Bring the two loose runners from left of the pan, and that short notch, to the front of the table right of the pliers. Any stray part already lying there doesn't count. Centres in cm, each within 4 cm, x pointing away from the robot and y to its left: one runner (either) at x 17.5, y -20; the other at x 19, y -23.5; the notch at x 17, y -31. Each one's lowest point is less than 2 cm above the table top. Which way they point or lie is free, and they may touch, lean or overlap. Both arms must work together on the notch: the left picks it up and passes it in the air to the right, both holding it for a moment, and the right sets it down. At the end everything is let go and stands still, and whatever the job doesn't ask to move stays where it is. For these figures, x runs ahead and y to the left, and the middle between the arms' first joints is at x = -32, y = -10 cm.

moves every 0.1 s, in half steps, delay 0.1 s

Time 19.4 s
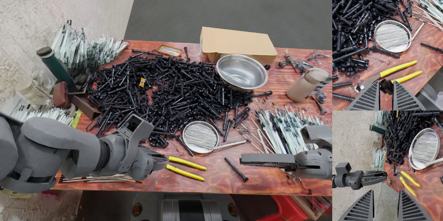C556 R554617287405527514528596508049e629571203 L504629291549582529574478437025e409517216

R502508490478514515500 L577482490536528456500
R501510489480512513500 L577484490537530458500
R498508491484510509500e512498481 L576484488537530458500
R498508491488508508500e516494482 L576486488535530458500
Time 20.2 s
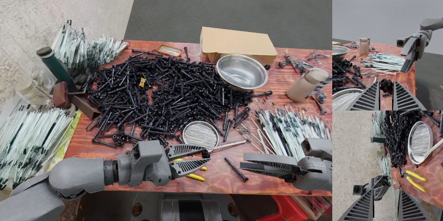C556 R554617286404519521517598490049e632572197 L533616288595519525527493404025e418548220

R499506499 L565504479525524471500
R499506499e507486505 L553502487520518477500
R500504497e507486505 L530500494509510486500
R504488510 L516506494
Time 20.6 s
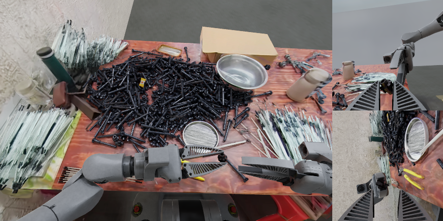C556 R554619285404520521518598489049e632571197 L542616285599500513513504401025e435564226

R501494504
R497506494 L498498504
R499506496 L498498504
L498498504
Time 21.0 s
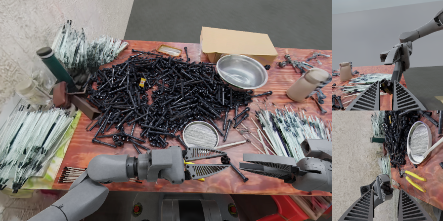C556 R554618285404519521518598489049e633571197 L542617285599500513513504401025e438566226

hold
hold
hold
hold
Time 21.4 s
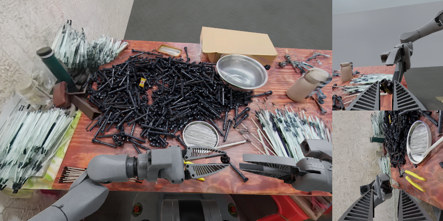C556 R554618285404519521518598489049e633571198 L542617285599500513513504401025e438566226

hold
R496500501493500501500
R491502502486502499500
R474506502484502501496
R464510503487500501500
R462510500492498500500
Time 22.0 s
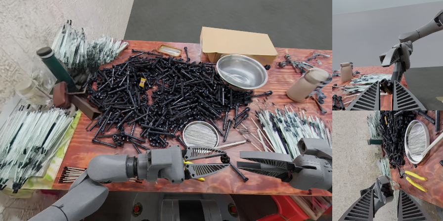C556 R552619287405521522517597481047e632571199 L542617285599500513513504401025e438566226

R464506503e498496507
R469506501e501494504
R477494510
R486498505
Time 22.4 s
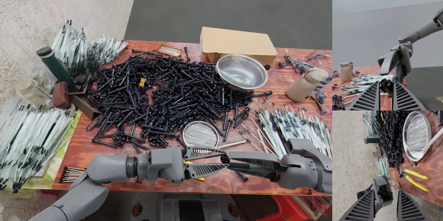C556 R545620288405521521517596479046e631571200 L542617285599500513513504401025e438566226

R486504499
R489502499
R492502497
R494502497
